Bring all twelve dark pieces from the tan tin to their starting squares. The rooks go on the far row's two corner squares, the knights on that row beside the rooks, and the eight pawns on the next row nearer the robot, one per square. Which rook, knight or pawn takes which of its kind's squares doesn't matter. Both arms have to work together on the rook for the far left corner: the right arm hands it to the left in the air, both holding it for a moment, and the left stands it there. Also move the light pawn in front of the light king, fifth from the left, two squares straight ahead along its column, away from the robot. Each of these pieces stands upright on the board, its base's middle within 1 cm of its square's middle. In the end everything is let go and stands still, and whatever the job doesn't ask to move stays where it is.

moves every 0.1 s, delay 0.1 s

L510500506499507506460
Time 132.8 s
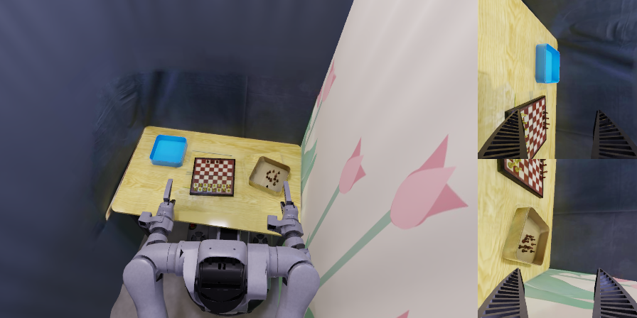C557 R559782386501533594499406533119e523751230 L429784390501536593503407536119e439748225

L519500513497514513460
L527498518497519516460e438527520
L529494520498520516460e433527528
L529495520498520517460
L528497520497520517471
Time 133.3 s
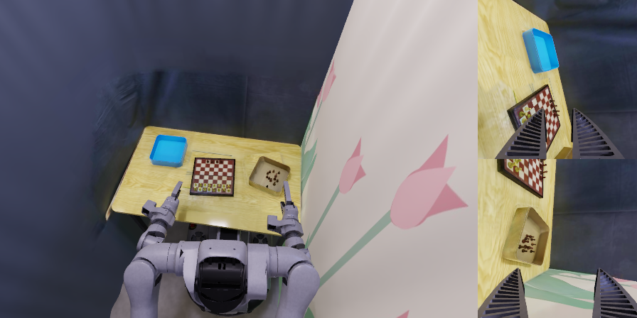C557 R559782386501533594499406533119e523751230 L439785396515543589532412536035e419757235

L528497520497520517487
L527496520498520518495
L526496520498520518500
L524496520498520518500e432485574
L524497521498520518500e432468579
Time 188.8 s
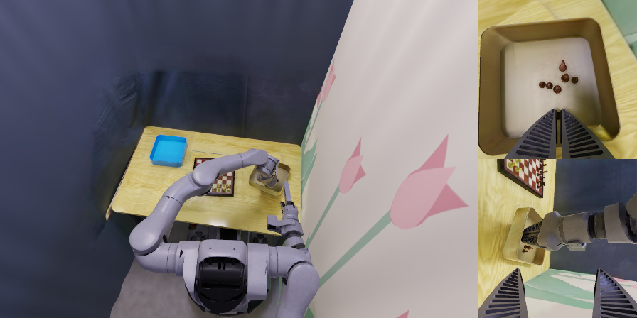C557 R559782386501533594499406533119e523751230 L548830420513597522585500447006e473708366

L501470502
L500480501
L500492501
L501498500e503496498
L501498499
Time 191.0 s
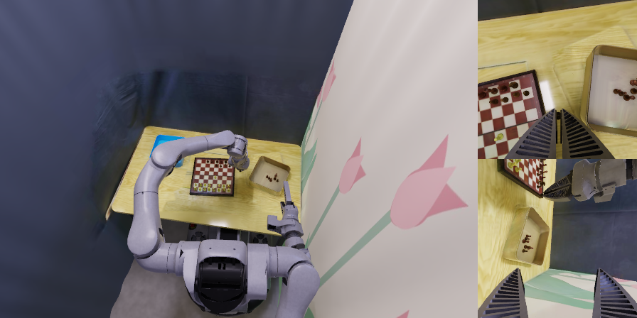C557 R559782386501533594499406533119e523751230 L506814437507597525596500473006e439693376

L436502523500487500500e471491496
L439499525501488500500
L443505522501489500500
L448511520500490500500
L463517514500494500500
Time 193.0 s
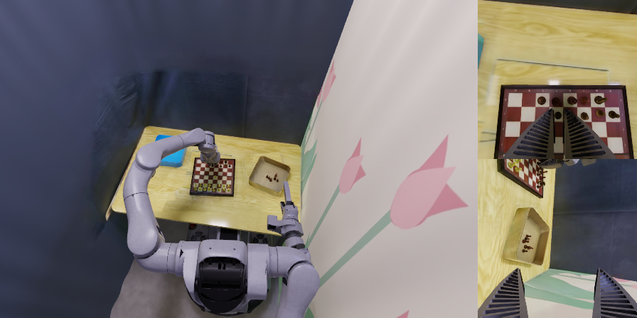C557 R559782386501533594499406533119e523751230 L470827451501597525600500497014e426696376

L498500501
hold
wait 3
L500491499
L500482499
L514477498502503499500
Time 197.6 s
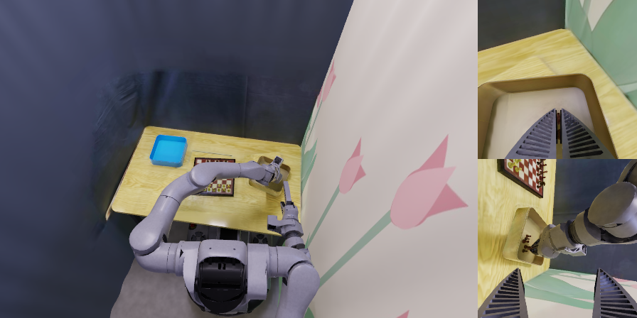C557 R559782386501533594499406533119e523751230 L562830439530582549585500447006e471711368

hold
hold
L499492501500499500506
L499484500
L500475500
L500471501
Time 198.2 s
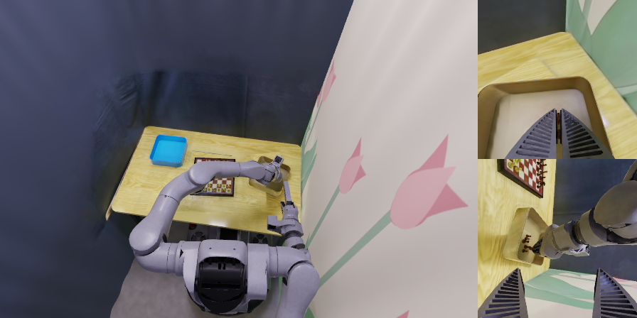C557 R559782386501533594499406533119e523751230 L562826439530582549585500447006e470710369

L500480502
L499492501e495500502
Le496504502
L498503499
hold
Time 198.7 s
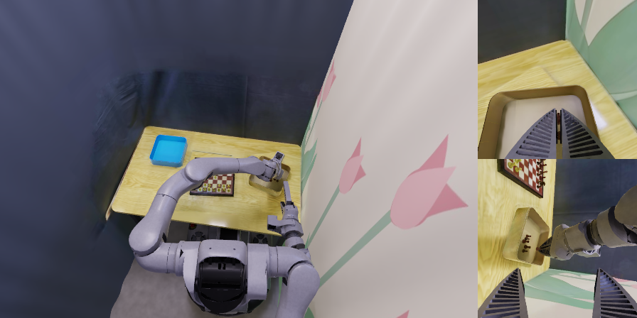C557 R559782386501533594499406533119e523751230 L562820439530582549585500448006e467706370

hold
hold
L487493502
L475486505500499500500
L456482510500497500500
L444482512500496500500
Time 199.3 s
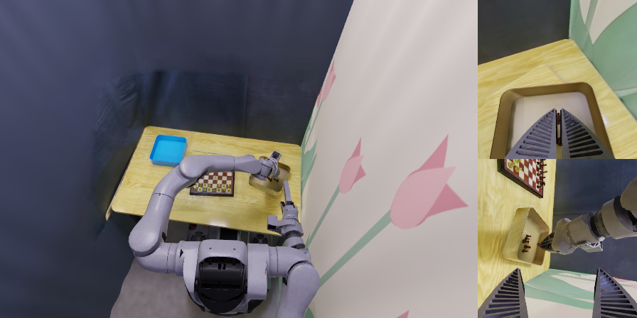C557 R559782386501533594499406533119e523751230 L555818439530582549585501448006e460704372

L437486514500496500500
L435490514500496500500
L433494514500496500500
L434495514500496499500
L435496513500496499500e445498494
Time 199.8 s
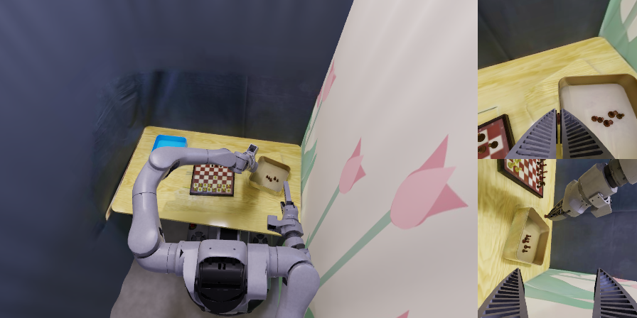C557 R559782386501533594499406533119e523751230 L525813445526582550588501452006e434698376

L435496512501496500500e447500490
L434500510500496500500
L434502509499496500500
L434500512500496500500
L435500512500497499500e457503480
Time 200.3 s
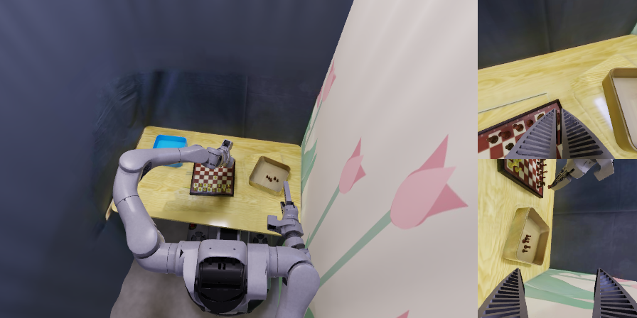C557 R559782386501533594499406533119e523751230 L494813452524582552591501458006e411696372

L435503511500497499500e459506479
L433508508499496500500
L442512506499496500500
L450512508500497500500
L466516506
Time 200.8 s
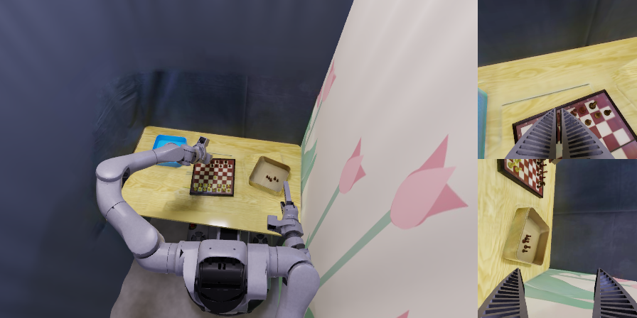C557 R559782386501533594499406533119e523751230 L465815458522582553592500462006e395698364

L479520503e493515496
L491519501e497515499
L495519497
L499514498
L500509500
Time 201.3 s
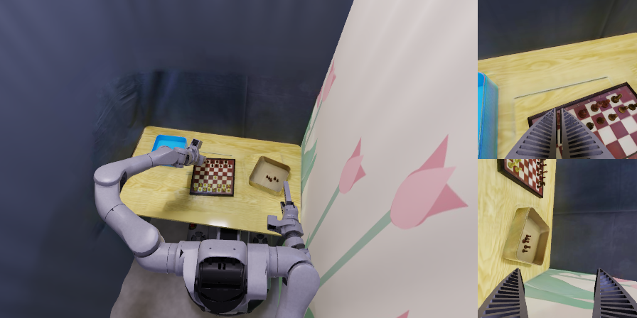C557 R559782386501533594499406533119e523751230 L457822459521582554593501463006e392702362

L500507500
L500506500
L501505500
L501504500
L500502501500500500514
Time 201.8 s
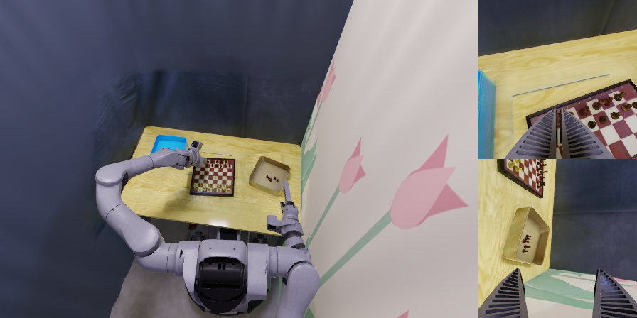C557 R559782386501533594499406533119e523751230 L458825459521582553593501463006e393704363

L500501501500500500508
hold
hold
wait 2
L500492500
L500483500
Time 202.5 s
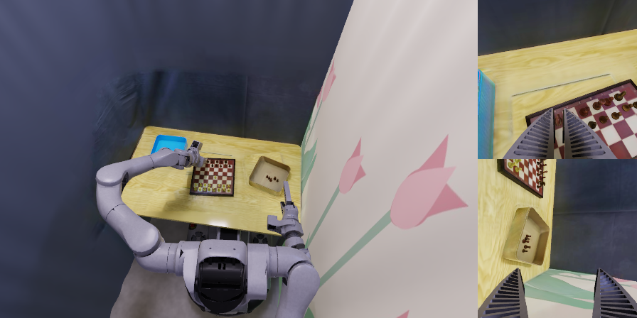C557 R559782386501533594499406533119e523751230 L458825459521582553593501463014e393704363

L512478497500504499506
L523477494500507497506
L540478489500512496500
L550479488501516496500
L559484485500518495500e506502505
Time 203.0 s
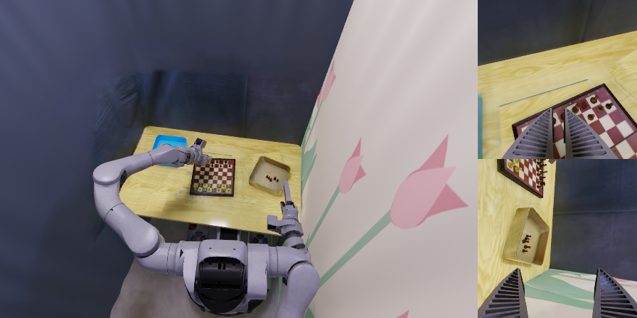C557 R559782386501533594499406533119e523751230 L468817456530581550588497452017e393700362

L561489484500518495500e509507508
L559501479499517495500
L560501480499517495500
L561498483500517495500
L562497485500517495500
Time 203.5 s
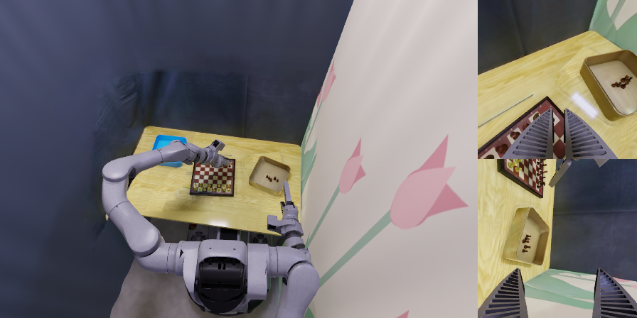C557 R559782386501533594499406533119e523751230 L498813447551577537568490427017e400702367

L562498485500517495500e526514515
L563498486501517494500e529516514
L560506480499517495500
L562503482500518495500
L561501483500517495500
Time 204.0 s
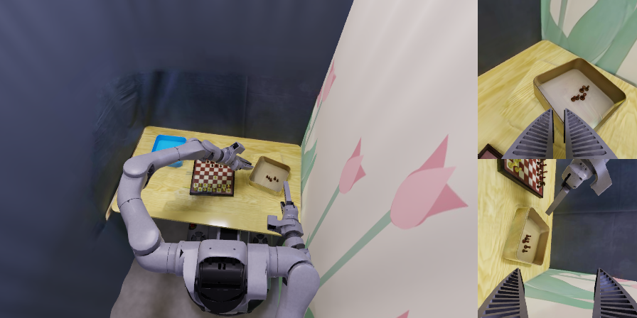C557 R559782386501533594499406533119e523751230 L528812439567572519542485410017e414707373

L560502483500516495500
L549504486500512496500e539517506
L539505489500507498500e531516503
L523511491499503499500
L512513494
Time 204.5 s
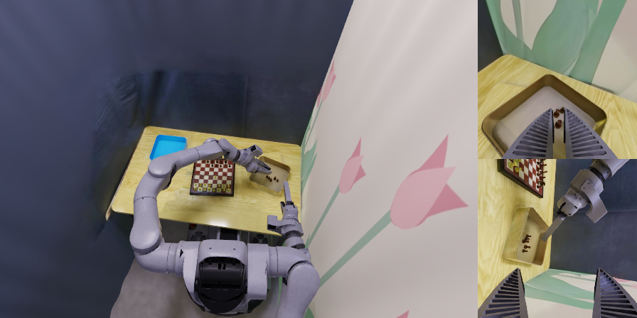C557 R559782386501533594499406533119e523751230 L551814432574567505521484404017e432713377

L505508499
L502503499
hold
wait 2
L512508504
L524515508
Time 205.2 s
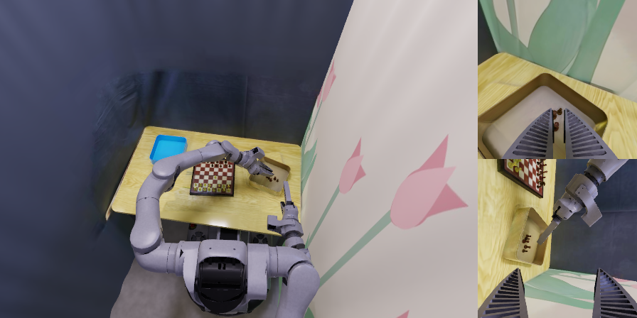C557 R559782386501533594499406533119e523751230 L553817432574567504521483404017e437716376

L523513504
L514514500
L507517500
L504516499
L503512498
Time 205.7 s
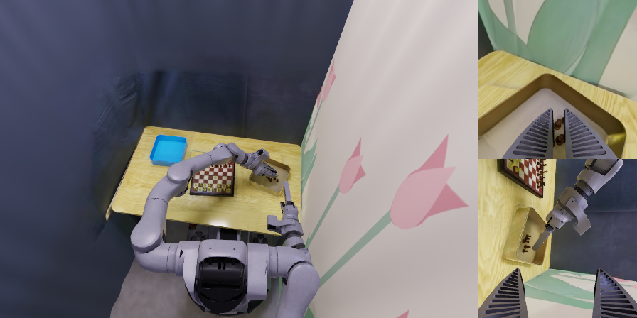C557 R559782386501533594499406533119e523751230 L560824433574567504521483404017e448721375

L501509498
L501508498
L501507499
L501505499
L500503500500500500489
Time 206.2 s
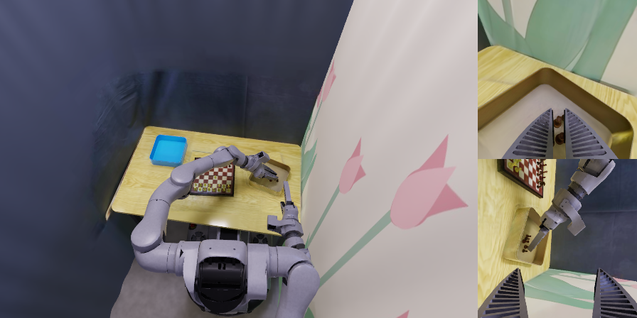C557 R559782386501533594499406533119e523751230 L561828433574567504521483404017e451723374

L500501500500500500489
hold
hold
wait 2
L500492500
L500484500
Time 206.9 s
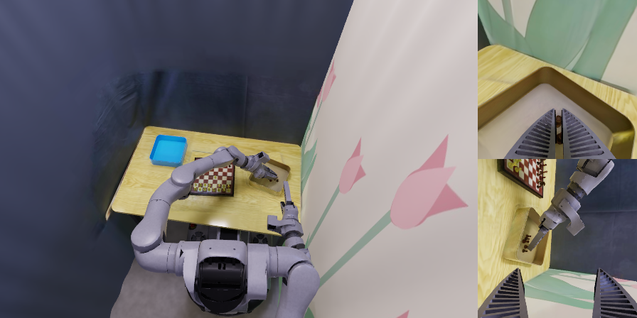C557 R559782386501533594499406533119e523751230 L561828432574567504521483404009e451723374

L500474502
L499469503
L499478503
L499490503
L500497502
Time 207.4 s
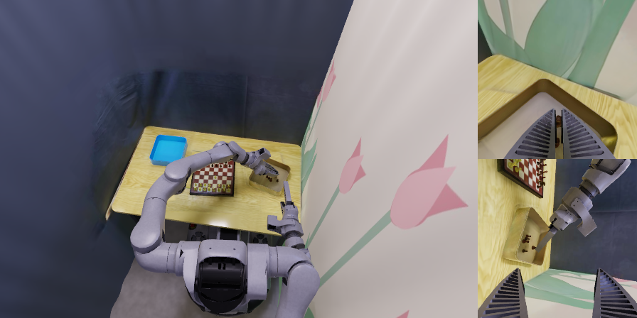C557 R559782386501533594499406533119e523751230 L561819432574567504520483403009e446718376

L500498501
L500498501
L500498501
hold
hold
hold
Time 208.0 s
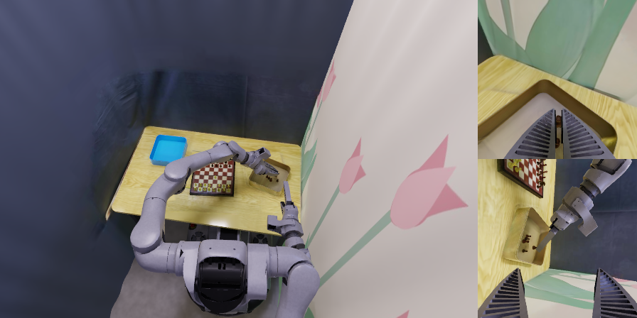C557 R559782386501533594499406533119e523751230 L561819433574567504521483404009e445717376

hold
L489491504
L478482508501499500500
L459481516502497501500
L445484521502497501500
L436490524502496501500
L435495523503497501500
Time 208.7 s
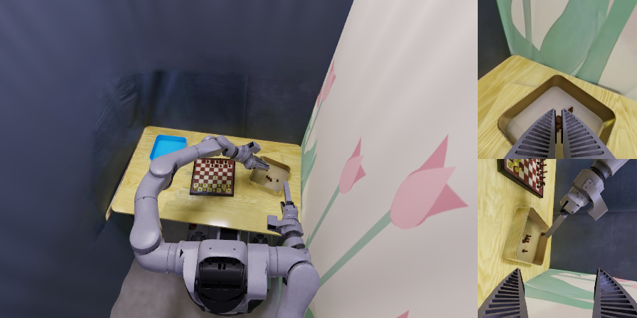C557 R559782386501533594499406533119e523751230 L544812439573567508524485404009e431712376

L435499522503497501500
L436500522503497501500e464503491
L436502522503497501500e468505490
L436508519502497501500
L442513517502498501500
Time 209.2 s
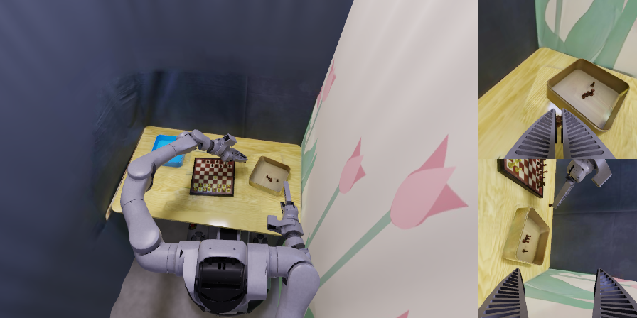C557 R559782386501533594499406533119e523751230 L514810451572568515529490405009e414711373

L449516517502498501500
L467521510
L480525505
L492523499
L498520498
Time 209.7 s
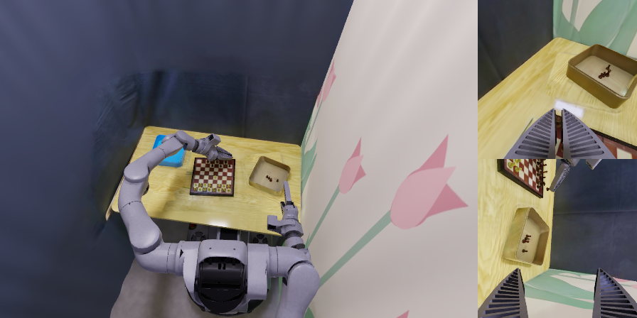C557 R559782386501533594499406533119e523751230 L497818458572567518532492405009e411715372

L500515497
L499513497
L499510497
L499509497
L500507497
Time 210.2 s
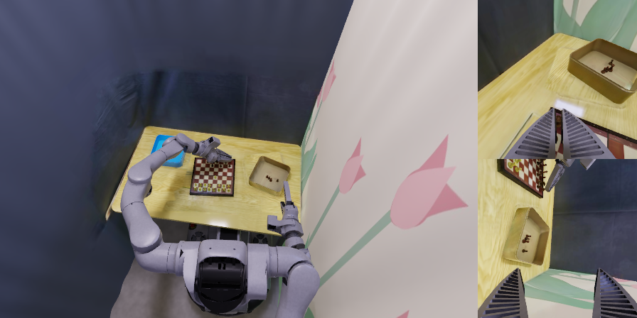C557 R559782386501533594499406533119e523751230 L497822458572567518532492406009e413718372

L500507498
L499506498500501501506
L499505498500501501506
L499504497
L499503497
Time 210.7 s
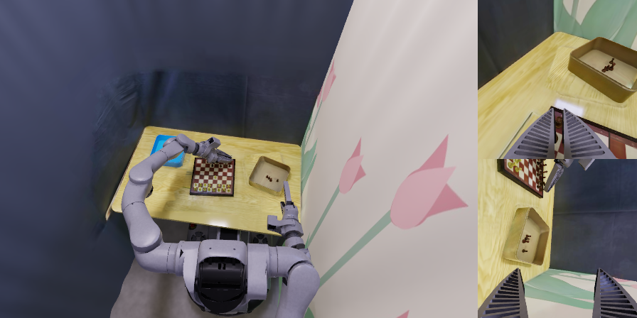C557 R559782386501533594499406533119e523751230 L497823458571567518532492405012e414719373

L499503498
L499504498
L500502498
L500502499
hold
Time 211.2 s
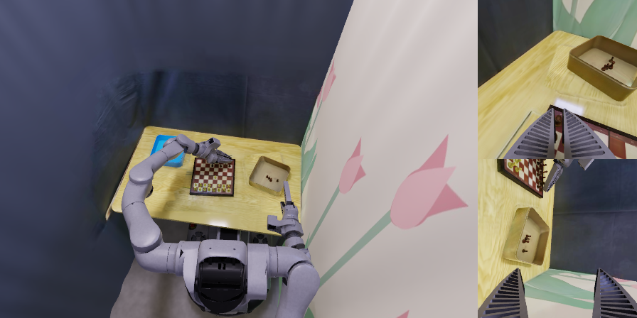C557 R559782386501533594499406533119e523751230 L497824457571568518531492405012e414719372

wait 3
L500491500
L500482500
L510476496499496502500
L519476493499493503500
L536477484498491505500
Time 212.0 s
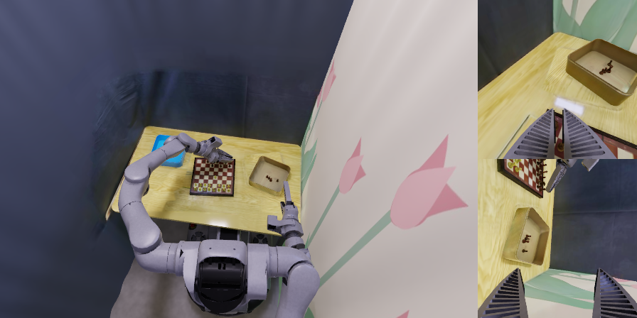C557 R559782386501533594499406533119e523751230 L499819455569570519534492406012e411715372

L546480480498488506500
L553486474497489507500
L553493472497490507500
L555497472497490507500e528512510
L555500471497490507500e536518510
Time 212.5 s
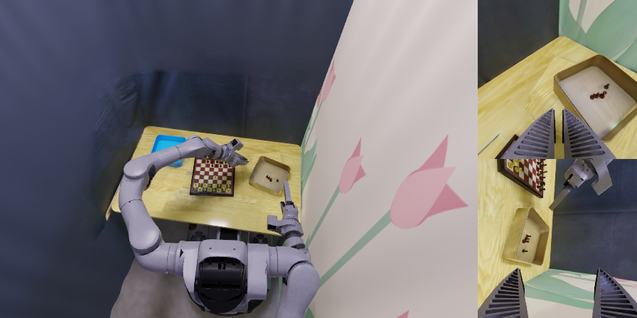C557 R559782386501533594499406533119e523751230 L521811447556577531554494416012e414710373

L556507464496491507500
L557505466496490507500
L557503470497490507500
L558503470497490507500
L549503474498493505500
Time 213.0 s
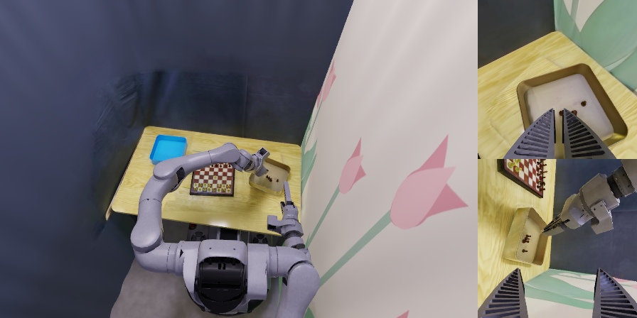C557 R559782386501533594499406533119e523751230 L546813433538585537571499429012e437716376

L541503479499496502500
L524508487
L512512492
L503508497
L501503499
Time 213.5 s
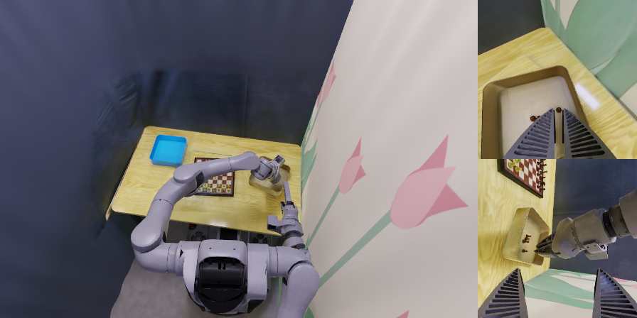C557 R559782386501533594499406533119e523751230 L559817426533586538574501433012e454718374

hold
hold
L507511508
L513523515
L510517511
L506514503
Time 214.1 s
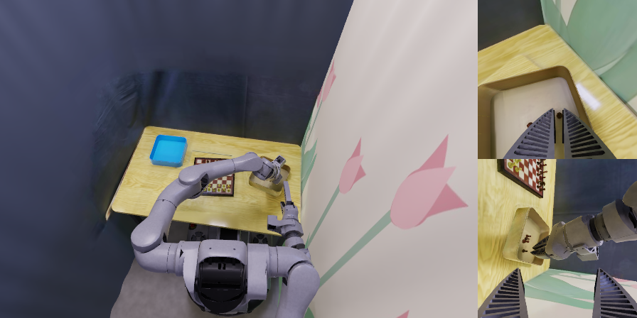C557 R559782386501533594499406533119e523751230 L562823429533587538574501433012e459719372

L503519501
L501519500
L501513499
L501508500
L500506500
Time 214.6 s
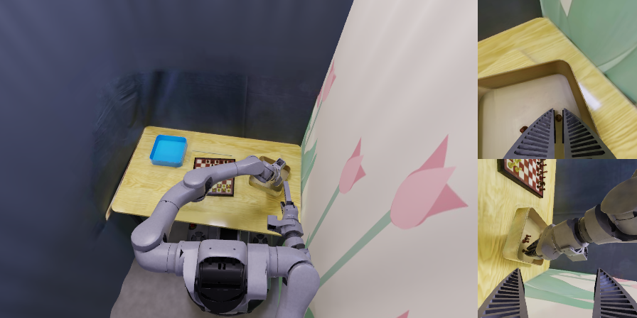C557 R559782386501533594499406533119e523751230 L563830430533586538574501433012e463721370

L500503500500500500493
L500501499500500500493
hold
hold
hold
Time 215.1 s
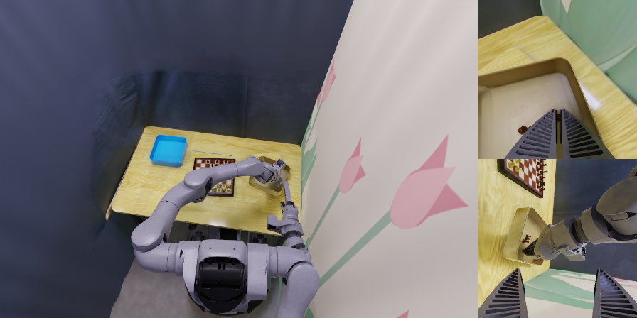C557 R559782386501533594499406533119e523751230 L563831430533586538574500433006e464721370

hold
L500492500500500500505
L500484500
L500475500
L499471500
L499481501
L499493501
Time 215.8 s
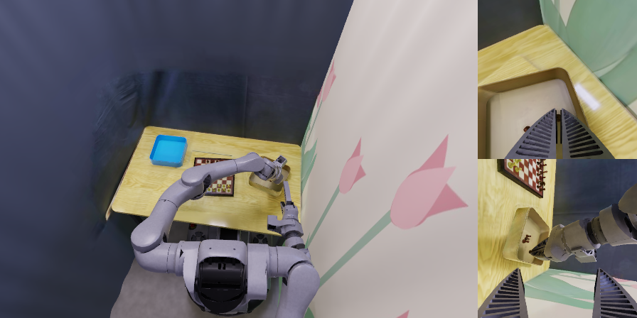C557 R559782386501533594499406533119e523751230 L563822430533586538575500433006e461718372

hold
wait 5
L487492502500498500500
L473485505500497500500
L453484510500495500500
L439486513500494501500
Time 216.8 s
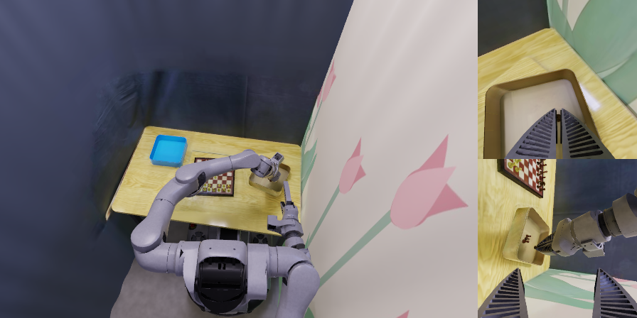C557 R559782386501533594499406533119e523751230 L556817431532586538576500435006e453718374

L432492515500493501500
L431497514500493500500
L430500513500493500500
L429501513500492500500e446495492
L429502513500492500500e450492489
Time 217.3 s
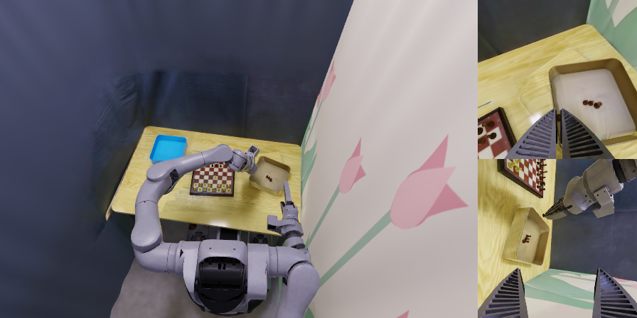C557 R559782386501533594499406533119e523751230 L525813438528587542583500444006e426719375

L430499515500493500500
L431500515500493500500
L431501514500493500500
L431504513500493500500
L430506513500493501500
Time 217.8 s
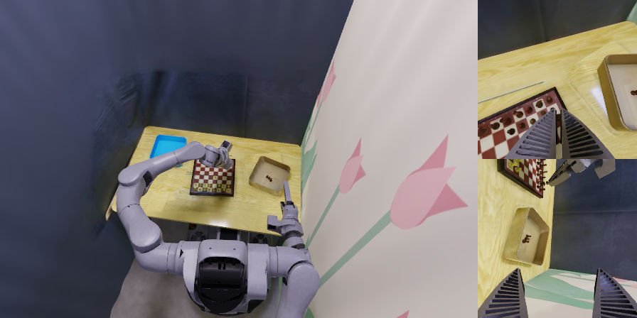C557 R559782386501533594499406533119e523751230 L492813446523586545589500454006e404715368

L435510512500493501500
L440512511500494500500
L457518507500496500500
L470521505
L486521502
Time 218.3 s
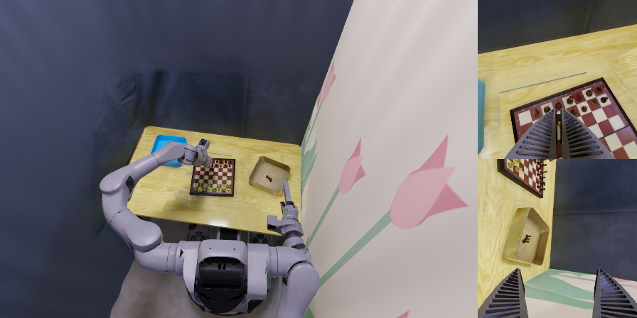C557 R559782386501533594499406533119e523751230 L466818451519586547593500462006e391715361

L493519501
L498515500
L499512500
L500509500
L500508500
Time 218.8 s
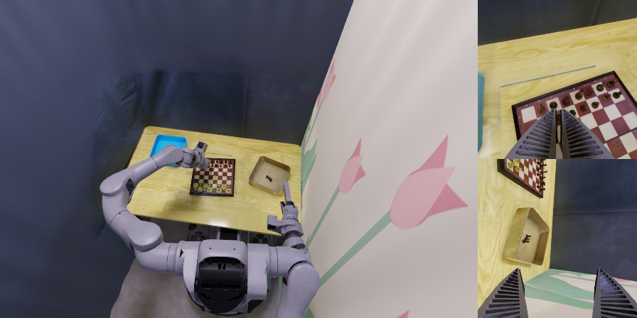C557 R559782386501533594499406533119e523751230 L463824452518587547593500463006e391717360

L500506501
L500506501
L500504501500500500514
L500504500500500500508
L500503500
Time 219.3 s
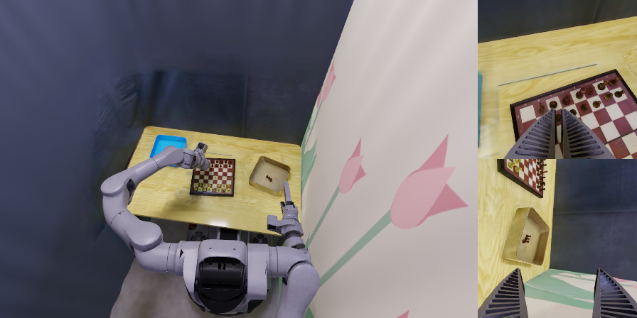C557 R559782386501533594499406533119e523751230 L463826452518587546593500463012e391718360

L500503501
L500502501
L500502501
hold
hold
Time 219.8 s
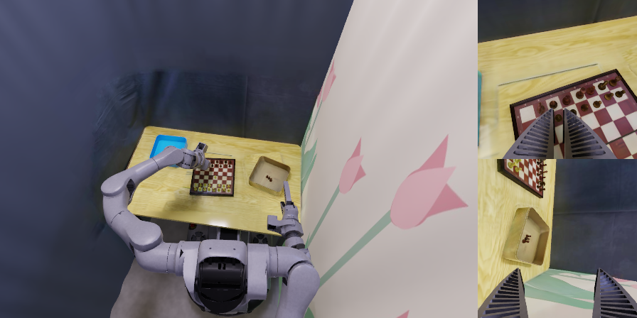C557 R559782386501533594499406533119e523751230 L463826452518587547593500463014e391718360

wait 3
L500491500
L500482500
L511476498501508503500
L521475497502517505500
L532477496502522506506
L537479496502524507506
